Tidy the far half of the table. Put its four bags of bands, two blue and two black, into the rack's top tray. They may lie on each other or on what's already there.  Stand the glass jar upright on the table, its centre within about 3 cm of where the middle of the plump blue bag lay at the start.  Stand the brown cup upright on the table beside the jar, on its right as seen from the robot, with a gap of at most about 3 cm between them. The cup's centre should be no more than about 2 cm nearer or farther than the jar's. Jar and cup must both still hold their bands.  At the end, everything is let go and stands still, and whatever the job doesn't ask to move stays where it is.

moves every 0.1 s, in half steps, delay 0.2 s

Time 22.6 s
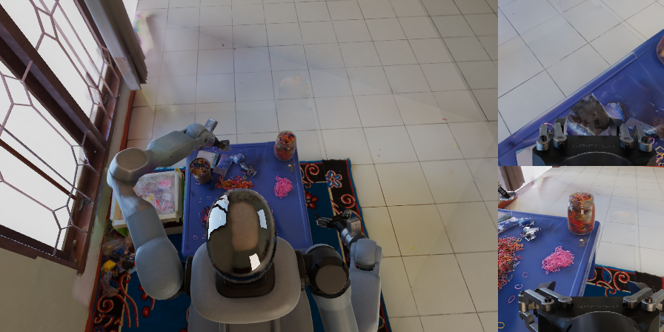C561 R576796367479560578596499527104e571757221 L461811454527588539583500445060e398702357

L427488490500492500490
L433492489500494500490
L431492491502492500490
L431496489502492498490
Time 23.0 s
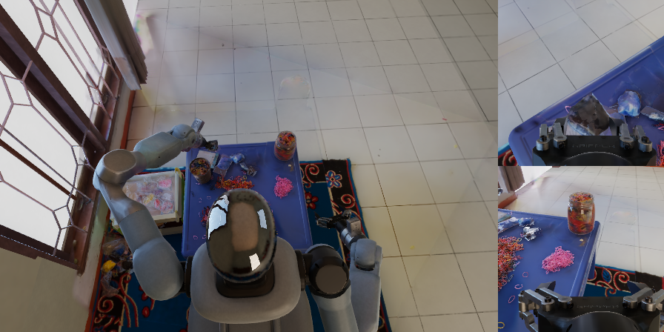C561 R576796367479560578596499527104e571757221 L448809452524588540586500449060e392698353

L431498487500492498490e473484476
L431502487500492500490e477484479
L431502487500494500490
L431510485500492500490
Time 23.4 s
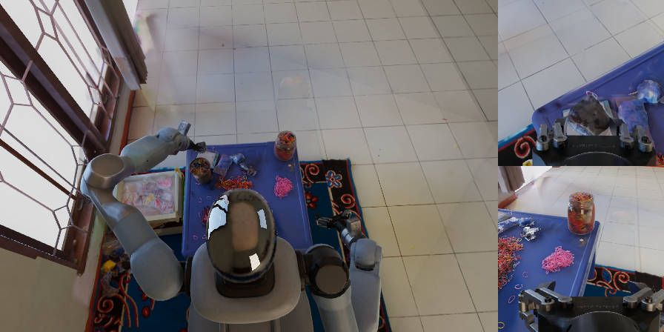C561 R576796367479560578596499527104e571757221 L433810450522588542589500454060e386697348

L431514487502490500490
L437520486502492500490
L436528482500492500490
L438534482498492498490
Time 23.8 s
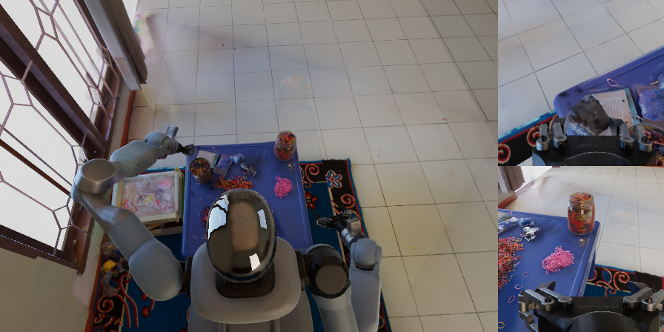C561 R576796367479560578596499527104e571757221 L418814447519588544592501460060e381698343

L438536484500492500490
L440540484500490500490
L444544481500490500490
L448548481500492500490
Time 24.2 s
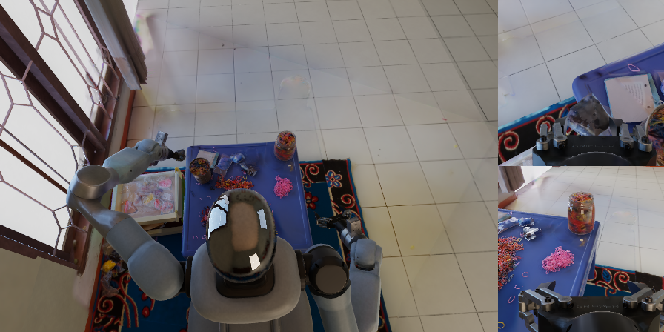C561 R576796367479560578596499527104e571757221 L406821443516588545594500465060e377701340

L450552481500492500490
L454554484500492500490
L456558482500490500490
L460560483500492500490
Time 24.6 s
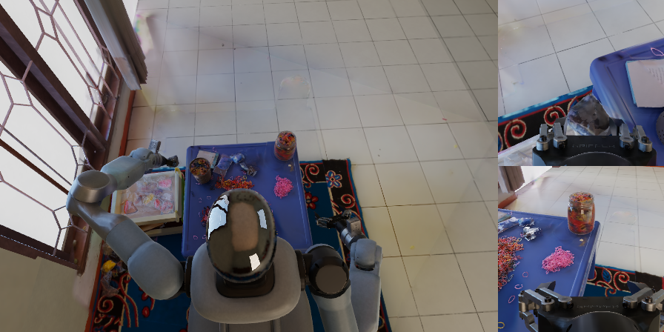C561 R576796367479560578596499527104e571757221 L397832440514588546596500471060e376707339

L460560481500492500490
L460560483500492500490e495548489
L464562483500492498490e497552490
L462560485500490498490
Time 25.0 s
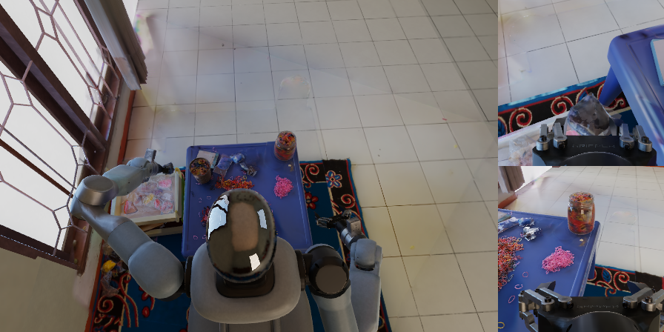C561 R576796367479560578596499527104e571757221 L389844436511588546597501475060e376714338

L460558485500490500490
L469558490500492500490
L473558490500492498490
L482536496e507538495
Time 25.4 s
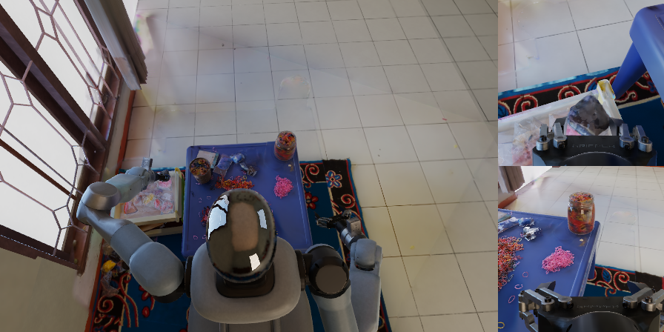C561 R576796367479560578596499527104e571757221 L382855433509588546598500481060e377722338

L484532498e505534495
L490530503502496500490
L490532499502494500490
L496524503
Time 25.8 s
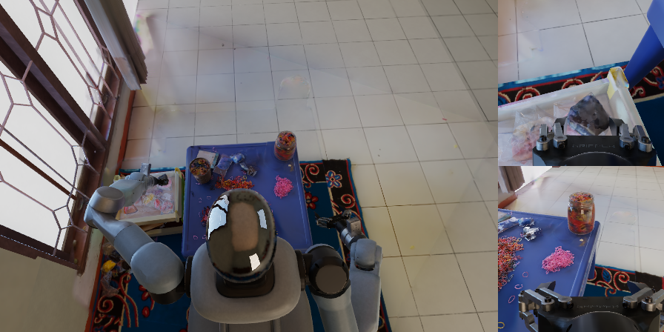C561 R576796367479560578596499527104e571757221 L379864431507588547599500484060e379730338

L494520503
L497516506
L499512504500498500490
L501508506
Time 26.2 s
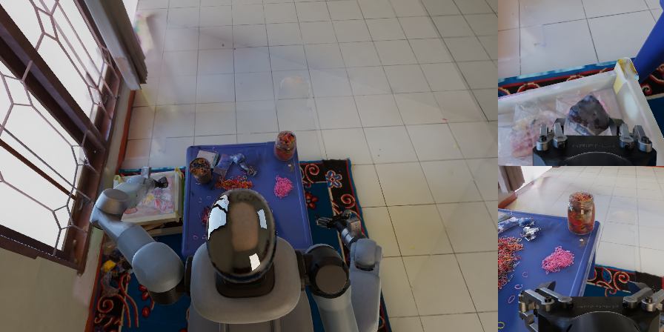C561 R576796367479560578596499527104e571757221 L378869431507588547599500485060e381734338

L499508506
L499510504502496498490
L500508502
L502504502500498500516
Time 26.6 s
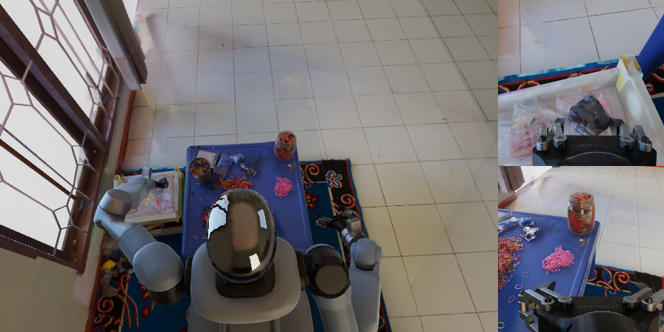C561 R576796367479560578596499527104e571757221 L377870431506588547599500487060e383736339

L503502506500500500516
L503500506502500498513
L503498504
hold
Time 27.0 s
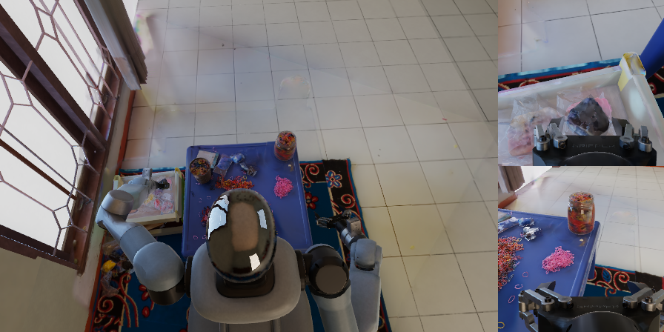C561 R576796367479560578596499527104e571757221 L377872431506588547599501487074e383736339

L501496504
L501496504
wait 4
L504464501498504500500
L508430501498508500500
L522402515500512502500
L546398516498514502500
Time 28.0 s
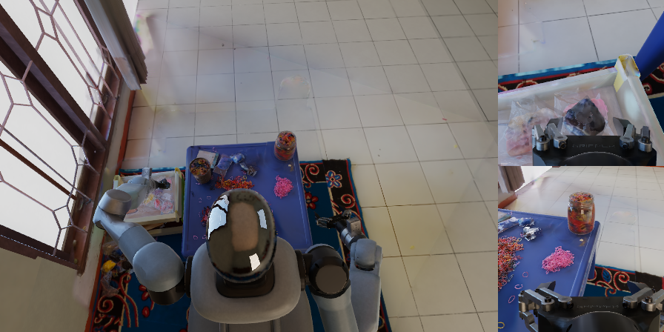C561 R576796367479560578596499527104e571757221 L378865432507588547599500485075e380732338

L569396525498516500500e472440484
L571400527498516500500e478452483
L577400532500514498500
L577398532500514498500
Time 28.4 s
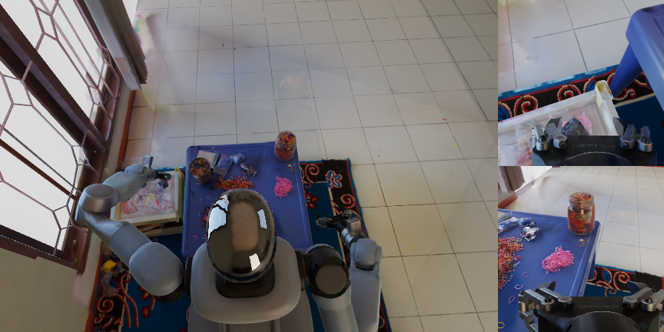C561 R576796367479560578596499527104e571757221 L390843436511589543597500474075e374717336

L573400530498514500500
L569400531498514502500
L576404534500514502500
L582408535500516500500
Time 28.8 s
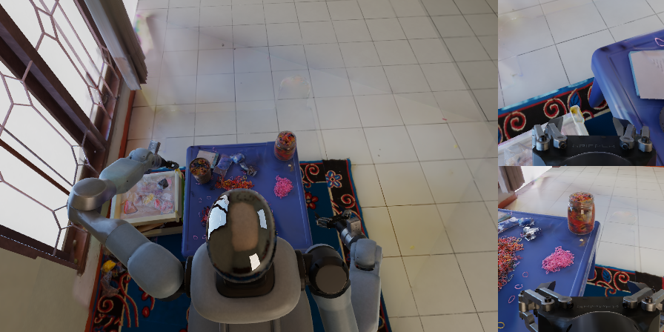C561 R576796367479560578596499527104e571757221 L404823441515590540594500465075e375708337

L581424529500514500500
L573436528500512502500
L570454521500512502500
L568462521500512500500e538462535
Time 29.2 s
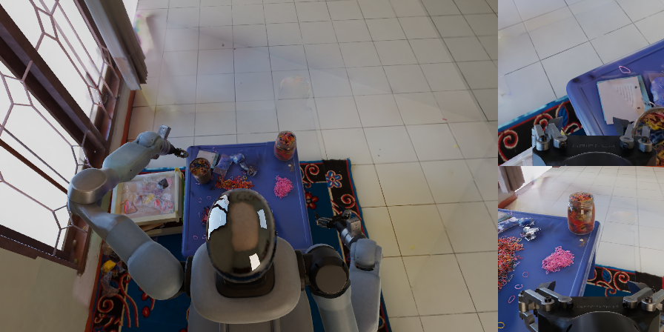C561 R576796367479560578596499527104e571757221 L417810446518591538591500458075e378702341

L568476517498510500500e543462538
L562482518499510504500
L563496514499508504500
L565504512498508504500
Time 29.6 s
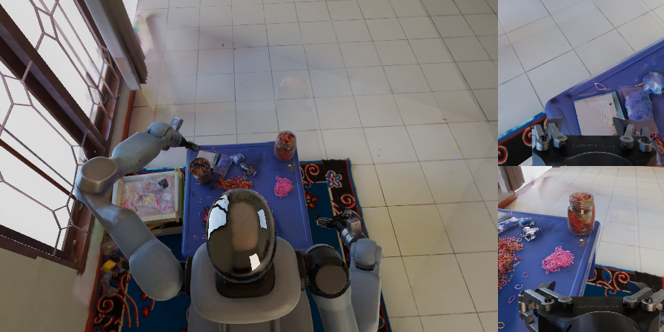C561 R576796367479560578596499527104e571757221 L434804450521591536587499450075e386696348

L569514511498508502500e553490539
L567522509498508502500e555490539
L558530505498510504500
L558532505500510502500
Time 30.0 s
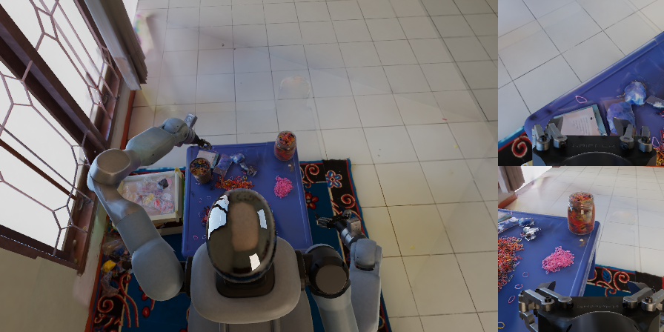C561 R576796367479560578596499527104e571757221 L448807452523591534584499445075e395696355

L556544501498508502500
L559546500498508502500e558510532
L558546502500508502500e561508530
L549548498499510504500
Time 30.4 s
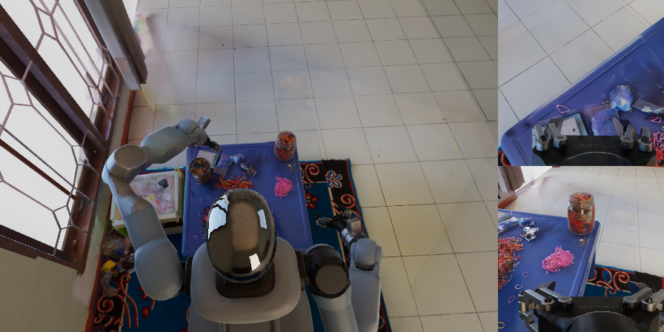C561 R576796367479560578596499527104e571757221 L460813452525591532581498441075e403699360

L545552498498508504500
L543554497498508504500
L527536497
L518530498500504502500
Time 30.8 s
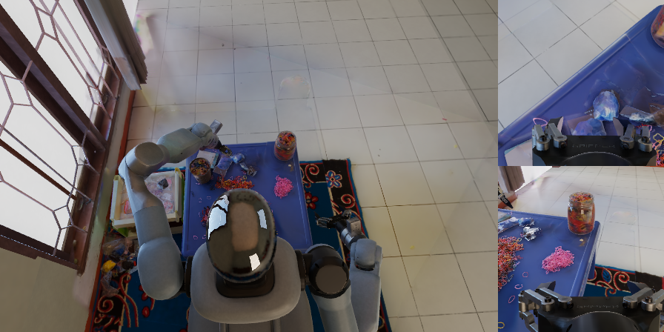C561 R576796367479560578596499527104e571757221 L470822452526592529576499436075e413702364

L518528500
L525530497500504502500e533512510
L510520497e523504507
L504516501
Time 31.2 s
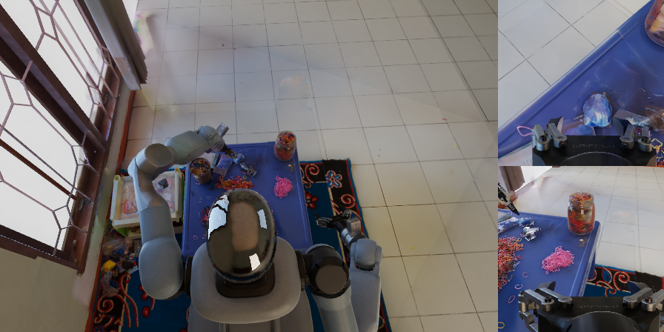C561 R576796367479560578596499527104e571757221 L476828451526592528575499434075e418706366

L506514501500502502500
L510516497
L508516497
L502512500
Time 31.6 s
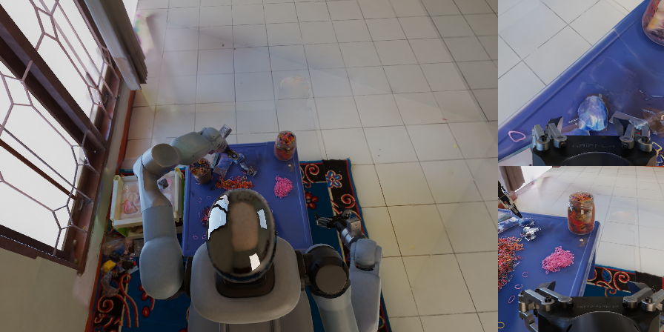C561 R576796367479560578596499527104e571757221 L478830451526592528574499433075e421707367

L504510501500502502500
L504510501
L504512499
L504512497500502500500
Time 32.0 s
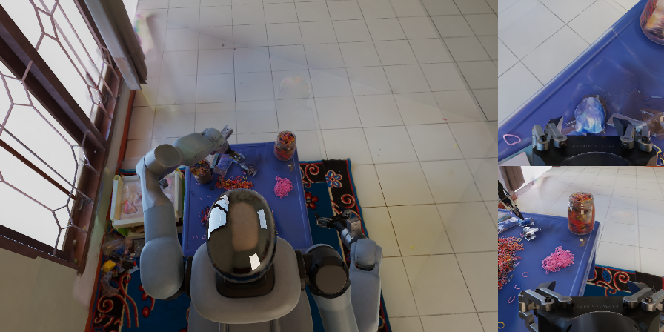C561 R576796367479560578596499527104e571757221 L479831451526592528574500432075e422709367

L502508498
L498506500
L496504499
L496504499
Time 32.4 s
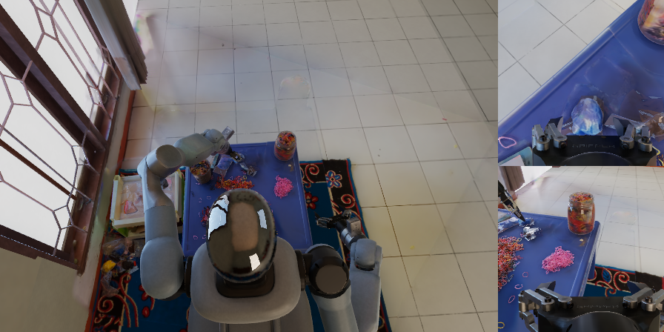C561 R576796367479560578596499527104e571757221 L480832451527592528573499432075e423709367

L498504498
L498506498
L498504498
hold
hold
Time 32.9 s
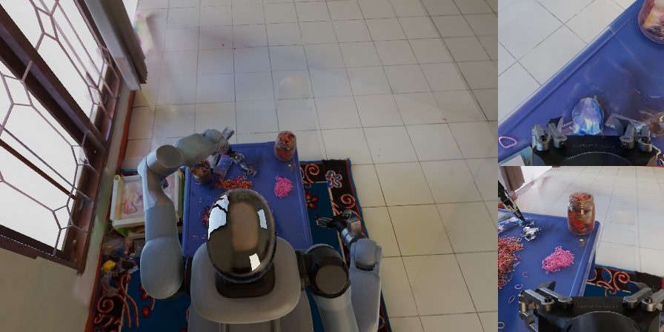C561 R576796367479560578596499527104e571757221 L479832451526592528573499432075e423710368

hold
L500508502
L500514502
L500520500
L502520502
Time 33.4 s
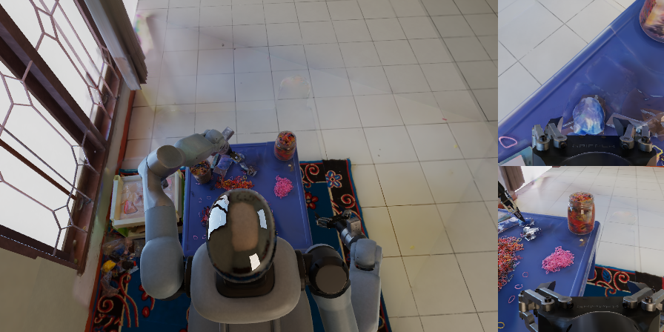C561 R576796367479560578596499527104e571757221 L479834451526592528573500432075e424711368

L502512502
L502508502
L501508504
L504512502
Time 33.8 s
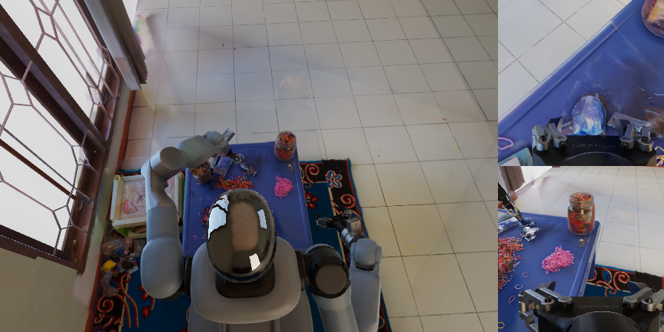C561 R576796367479560578596499527104e571757221 L479836452526592528573500432075e425713368

L504512502
L504512502
L503512504
L502508502498500500460
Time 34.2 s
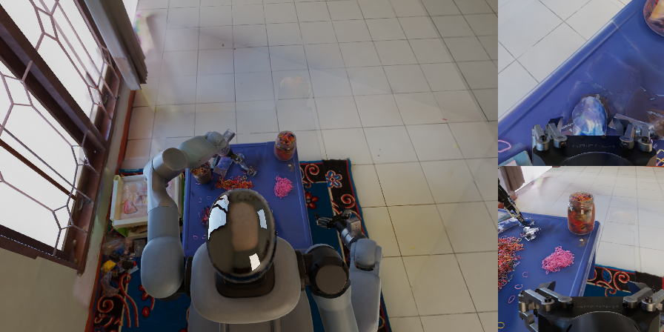C561 R576796367479560578596499527104e571757221 L480839452526592528573500432075e426715368

L500502500500500500460
L498500502500500500466
L498502498500500500480
L498500500500500502480
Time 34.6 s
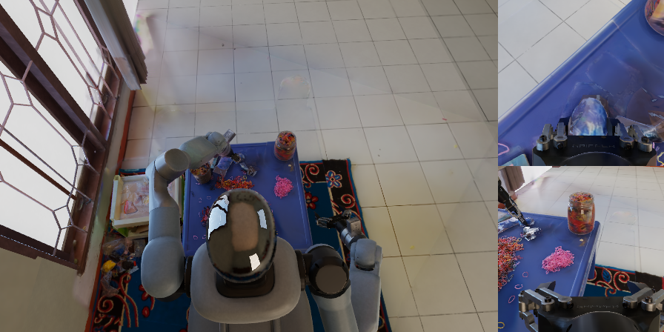C561 R576796367479560578596499527104e571757221 L480839453526592528573500432051e427716368

L500502498500500502480
hold
hold
hold
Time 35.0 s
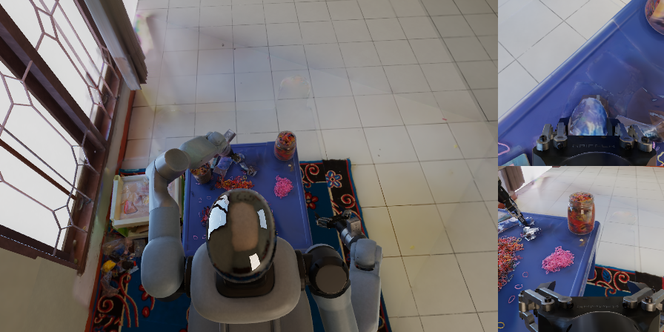C561 R576796367479560578596499527104e571757221 L480839453526593528573500432051e427716368

hold
L498466498500494500490
L494430499500488500490
L472402498501484496490
L448396493502482496490
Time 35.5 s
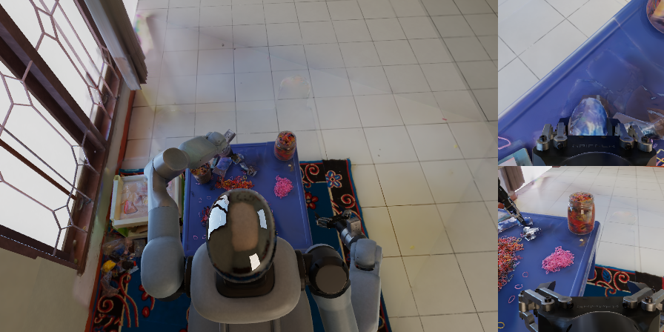C561 R576796367479560578596499527104e571757221 L478832452524593529577500436051e421709366

L427404485502480498490
L430404481500482498490
L434418481500484498490
L433426487502484498490
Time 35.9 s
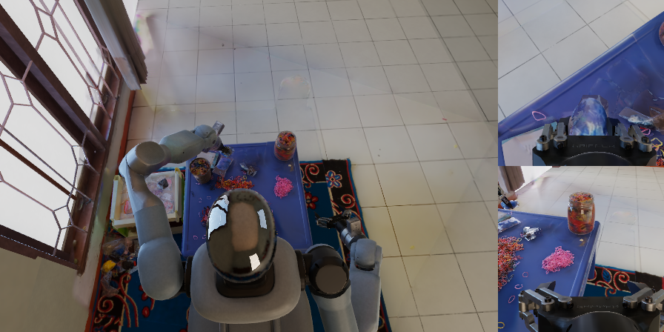C561 R576796367479560578596499527104e571757221 L463814449519593532585500448051e408696361

L440444484502486498490
L439456486502486498490
L437470486500486498490e473458472
L433476485500486500490e479458473
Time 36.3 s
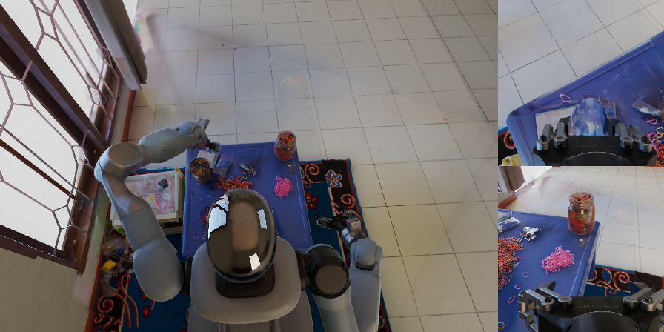C561 R576796367479560578596499527104e571757221 L449804446517592535591499458051e397688354

L429482489502488500490
L429490487502488500490
L429502485502488500490
L433506487502488500490
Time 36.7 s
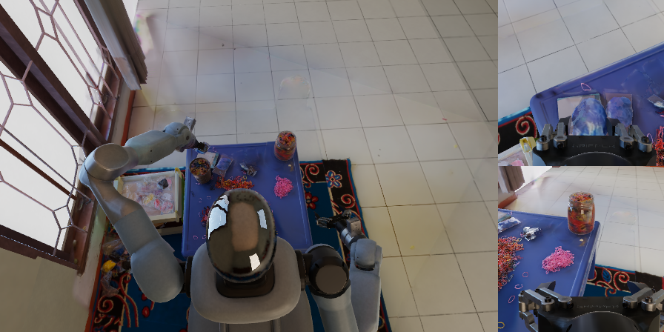C561 R576796367479560578596499527104e571757221 L435803443513592537594500466051e391684349

L431516487500486500490e482492482
L433518487502486498490e486494484
L433524487502488500490
L433530485500488500490
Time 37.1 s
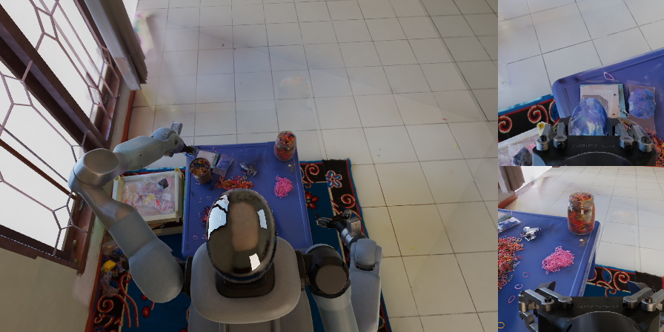C561 R576796367479560578596499527104e571757221 L422806440510592538597500475051e386684345

L439536488500486500490
L437538488502486500490
L441542486502486500490
L439544486500486500490
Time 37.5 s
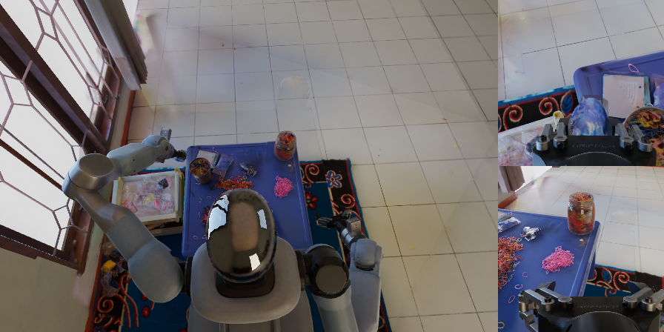C561 R576796367479560578596499527104e571757221 L411812438507592540598500483051e383686343

L443546489500488500490
L443546491500488500490
L445550489500486500490
L445550489502486498490
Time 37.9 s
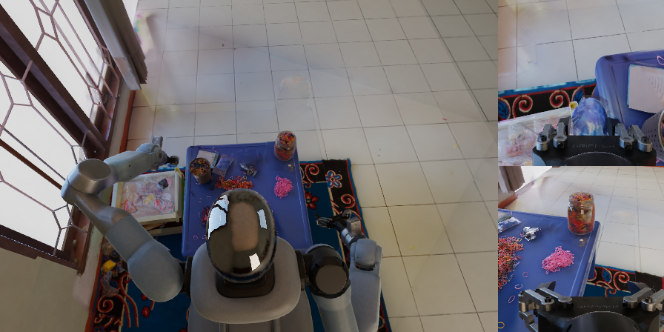C561 R576796367479560578596499527104e571757221 L400822435503592540600500491051e380692341

L443550489502488500490
L443550489500488500490
L447550491500486500490e487544490
L445550491502486500490e485548488
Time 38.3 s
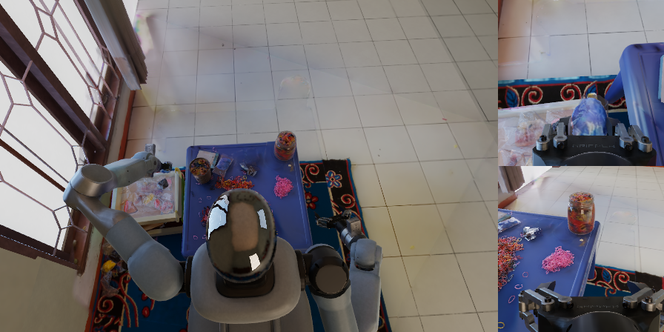C561 R576796367479560578596499527104e571757221 L389832433500591541600500500051e378699341

L447548491502486498490
L447548491502488500490
L444546493502488500490
L447548491500486500490
